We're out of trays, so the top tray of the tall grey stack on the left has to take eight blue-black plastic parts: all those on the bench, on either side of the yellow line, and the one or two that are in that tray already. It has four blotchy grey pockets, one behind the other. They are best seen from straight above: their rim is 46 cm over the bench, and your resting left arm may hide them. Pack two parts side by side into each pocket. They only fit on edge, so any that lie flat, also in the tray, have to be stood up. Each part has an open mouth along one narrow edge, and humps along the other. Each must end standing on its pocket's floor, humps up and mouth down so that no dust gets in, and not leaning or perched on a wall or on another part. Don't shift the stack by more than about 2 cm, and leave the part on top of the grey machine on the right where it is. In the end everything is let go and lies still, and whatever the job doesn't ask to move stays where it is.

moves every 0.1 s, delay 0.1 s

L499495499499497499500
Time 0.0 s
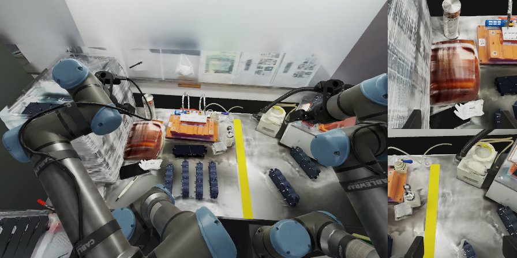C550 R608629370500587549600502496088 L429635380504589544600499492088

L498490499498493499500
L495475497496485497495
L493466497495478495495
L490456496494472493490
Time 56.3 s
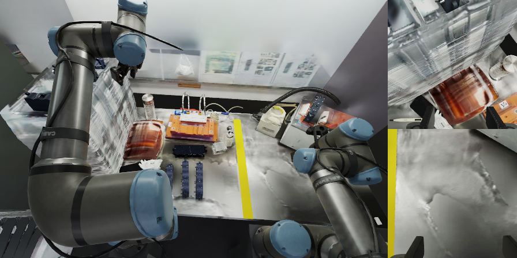C550 R628680353501598520600500494088 L439616403466592522559503580061

L548551467500517499500
L547551468500517499500
L547553468499517499500
L547553468500517499500
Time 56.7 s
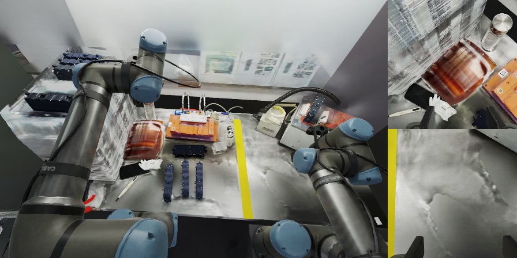C550 R628680353501598520600500494088 L455634391473592527575502566061

L547553467500517499500
L547553467500517499500
L548553468499517499500
L548553468499517499500
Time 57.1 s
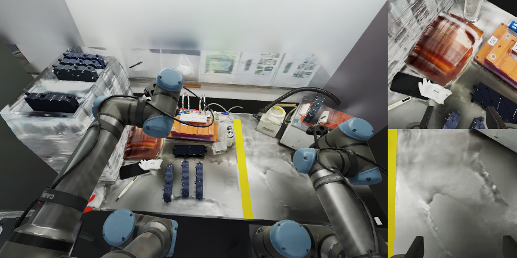C550 R628680353501598520600500494088 L472654378480593531587502549061

L547553468499518499500
L547553467500517499500
L547553467500517499500
L547553467500517499500
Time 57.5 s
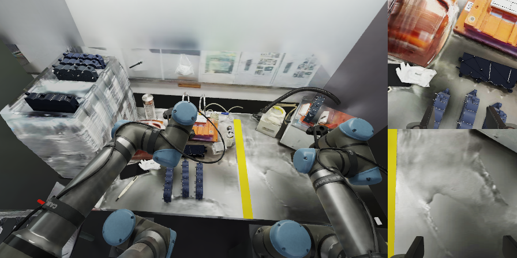C550 R628680353501598520600500494088 L490675365489593534596502527061

L547554467499517499500
L547554467499517499500
L545554469499515499500
L542555472499514499500
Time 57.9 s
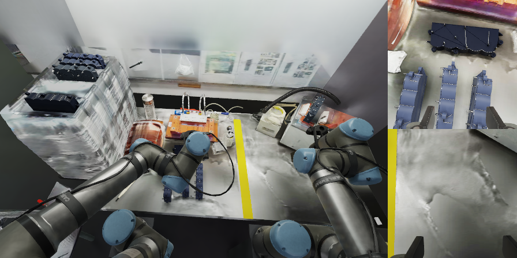C550 R628680353501598520600500494088 L505692354496594535600501508061

L529554483499510499500
L518553492500506499500
L506540501
L503528501
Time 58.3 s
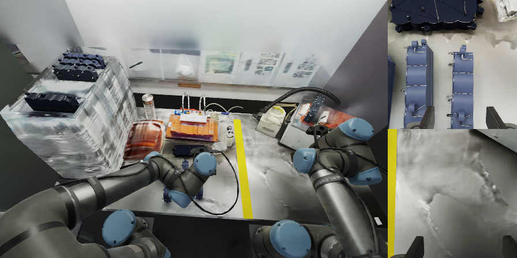C550 R628680354501598520600500494088 L513711349500594534600501499061

L500512502
L499505501
hold
hold
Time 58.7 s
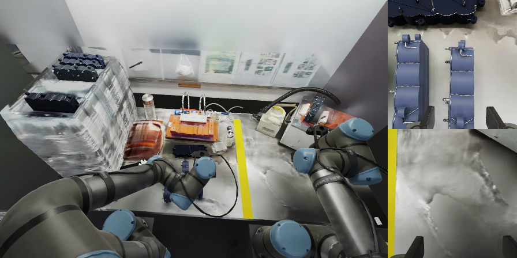C550 R628680354501598520600500494088 L512714350500594534600501499061

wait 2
L501504502500501500500
L502509504500502500500
L502514504
L501515503
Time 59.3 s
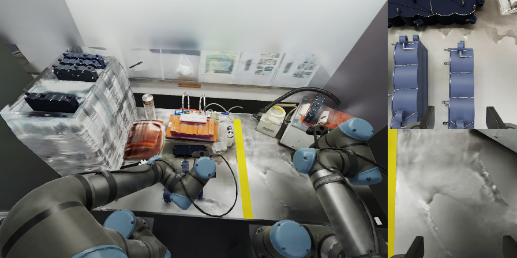C550 R628680354501598520600500494088 L513717351500594534600500498061

L501514502
L500513501
L500508501
L500504500
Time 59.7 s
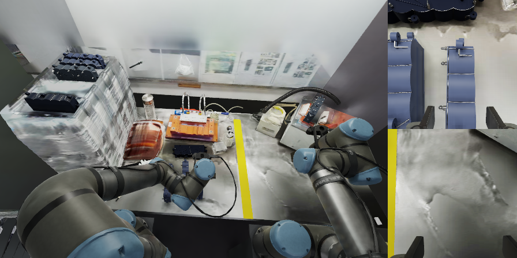C550 R628680354501598520600500494088 L513721351500594534600501498061

L500500500500501500460
L500500500500501500460
L500500500500501500460
L500500500500500499460
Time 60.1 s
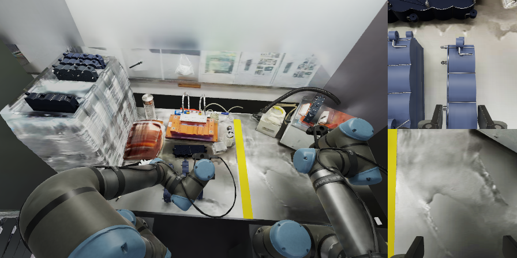C550 R628680354501598520600500494088 L513721352501594534600501497034

L500500500500500500466
L500500500500500500466
L500500500500500500466
hold
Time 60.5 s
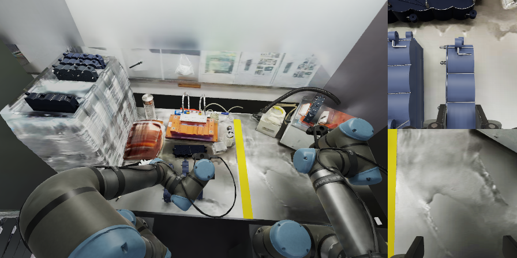C550 R628680354501598520600500494088 L513721352501594534600500497034

hold
hold
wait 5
L500493500
L500486500
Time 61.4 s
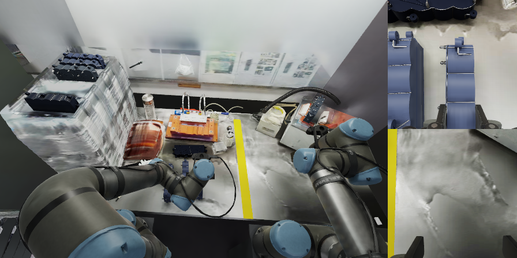C550 R628680354501598520600500494088 L513721352501594534600500497034

L500466500
L501452500
L499434503500499500490
L496428504500498500490
